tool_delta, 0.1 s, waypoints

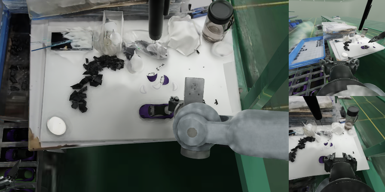R 109 941 317, 3 87 49, 100 0 -7, 37. L -342 852 149, 21 59 78, 97 0 -26, 102. Camera 991, 0 94 33, 100 0 0

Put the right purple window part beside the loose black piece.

R512486507499500503501
